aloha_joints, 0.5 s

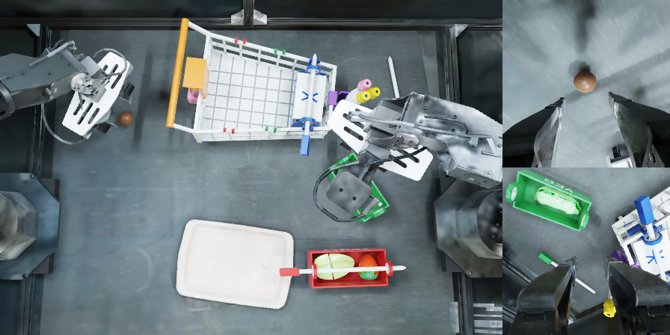R joints -23 -10 20 0 78 -78, 122 -186 190, 1 1 -100, 56 83 1, 24. L joints 46 1 34 1 54 -105, 217 250 64, 0 0 -100, 86 -50 0, 44. Camera 0 1 862, 14 -1 -99, 0 -100 1
[0.804, 0.017, 0.600, 0.010, 0.940, -1.833, 0.72, -0.404, -0.167, 0.343, 0.001, 1.366, -1.359, 0.38]

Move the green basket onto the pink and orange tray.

[0.804, 0.017, 0.600, 0.009, 0.940, -1.833, 0.73, -0.268, -0.294, 0.544, -0.003, 1.295, -1.029, 0.40]
